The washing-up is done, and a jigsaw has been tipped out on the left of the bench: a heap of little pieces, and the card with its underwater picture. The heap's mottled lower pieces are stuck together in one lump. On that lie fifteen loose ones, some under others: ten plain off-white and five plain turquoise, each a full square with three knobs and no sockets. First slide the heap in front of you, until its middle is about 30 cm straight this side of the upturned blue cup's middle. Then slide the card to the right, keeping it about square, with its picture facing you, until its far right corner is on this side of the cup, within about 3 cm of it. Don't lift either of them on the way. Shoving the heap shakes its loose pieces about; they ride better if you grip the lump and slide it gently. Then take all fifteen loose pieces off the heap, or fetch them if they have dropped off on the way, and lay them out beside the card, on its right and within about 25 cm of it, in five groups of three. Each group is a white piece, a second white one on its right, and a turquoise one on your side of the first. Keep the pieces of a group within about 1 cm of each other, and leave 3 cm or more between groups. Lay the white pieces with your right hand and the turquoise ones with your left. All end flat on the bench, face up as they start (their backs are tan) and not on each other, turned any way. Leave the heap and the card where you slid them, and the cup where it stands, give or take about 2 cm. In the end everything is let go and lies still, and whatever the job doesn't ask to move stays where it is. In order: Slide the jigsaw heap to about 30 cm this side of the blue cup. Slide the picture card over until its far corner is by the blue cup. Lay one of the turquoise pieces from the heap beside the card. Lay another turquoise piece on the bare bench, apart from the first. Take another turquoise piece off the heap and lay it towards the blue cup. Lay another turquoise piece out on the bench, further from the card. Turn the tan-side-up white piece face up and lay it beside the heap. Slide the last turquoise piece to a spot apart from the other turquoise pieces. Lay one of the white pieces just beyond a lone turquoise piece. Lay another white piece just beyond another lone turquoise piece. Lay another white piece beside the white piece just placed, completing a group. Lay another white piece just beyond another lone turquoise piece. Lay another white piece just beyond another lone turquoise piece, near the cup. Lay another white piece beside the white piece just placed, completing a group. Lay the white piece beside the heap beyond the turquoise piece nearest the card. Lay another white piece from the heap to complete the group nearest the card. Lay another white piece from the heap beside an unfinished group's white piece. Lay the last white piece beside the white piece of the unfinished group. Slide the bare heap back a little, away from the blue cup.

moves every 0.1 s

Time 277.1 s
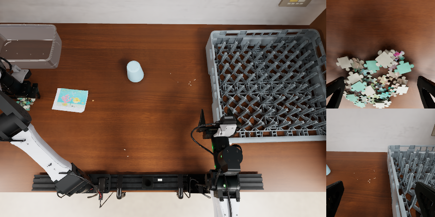C572 R548678306493509599600502506094 L352722331495600494600505504094

L493494505503500502500
L489488509505500504500
L488488509505499504500
L488488509504499504500
L492491505502499502500
L493494504
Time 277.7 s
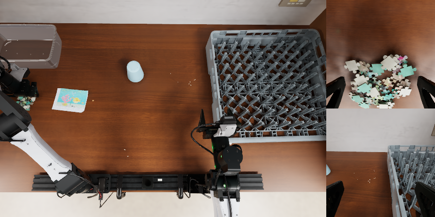C572 R548678306493509599600502506094 L350721332493600496600507504094

L496498501500500500500
L498500499
L499501497499500499500
L499499498
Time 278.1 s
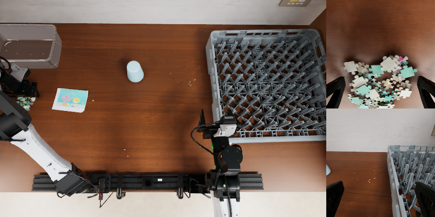C572 R548678306493509599600502506094 L351722332494600496600506504094

L498499498
L498499498
L498499499
L498499499
L498499498
L497499499
L497499499
L498499500
hold
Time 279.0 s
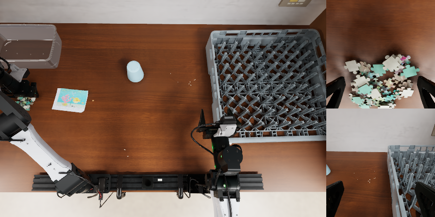C572 R548678306493509599600502506094 L350722332494600496600506505094

hold
hold
L500499501500500501483
L500499500500500501483
L500499500500500501491
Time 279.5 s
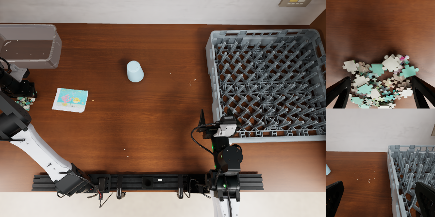C572 R548678306493509599600502506094 L350722332494600495600506504079

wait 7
L500492501501500501500
L498484502503500502500
L499483501502499502500
L500483499
L500482494501498502500
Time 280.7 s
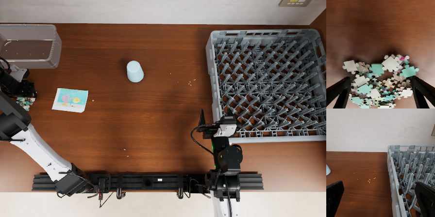C572 R548678306493509599600502506094 L350722331494600495600506504079

L501481490500497502500
L502482485498495502500
L503482480497494501500
L506483474498491501500
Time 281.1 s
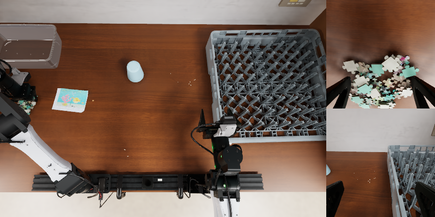C572 R548678306493509599600502506094 L352721325495599488600506506079

L507483471500489502500
L512484468502486503500
L514484469503485503500
L510484480504488503500
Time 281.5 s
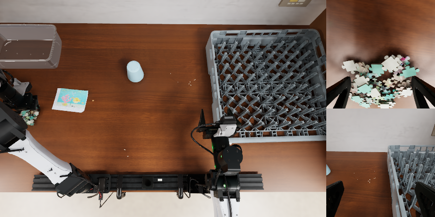C572 R548678306493509599600502506094 L357721314497599484599505515079

L512486482504486503500
L517489480504484503500
L515489483504486502500
L517488485505484502500
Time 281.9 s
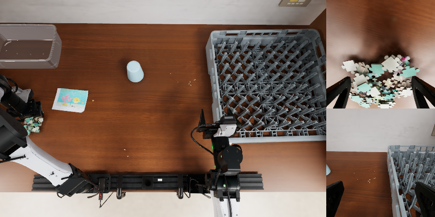C572 R548678306493509599600502506094 L364720305498599483596506527079

L522489485505482502500
L520490489504485501500
L522491492505484502500
L528492493506482502500
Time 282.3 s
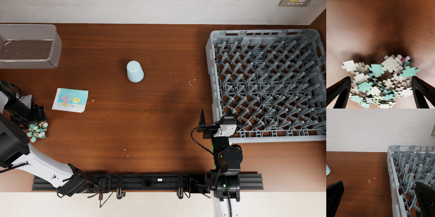C572 R548678306493509599600502506094 L371720298499598482591508540079

L525492495505485501500
L528492499506484500500
L533494500506483500500
L529494500505486499500
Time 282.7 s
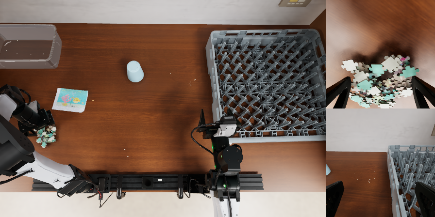C572 R548678306493509599600502506094 L380720293501598482585508552079

L531493503506485500500
L534494502506483500500
L530495502505485499500
L531495505505484499500
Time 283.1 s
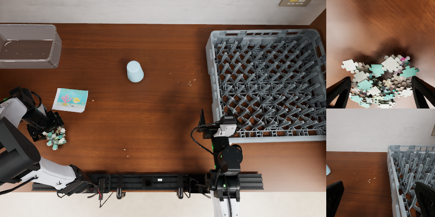C572 R548678306493509599600502506094 L390720291503599483578508562079

L536496504505484499500
L531496505505487499500
L533495506506486499500
L537496506505485499500
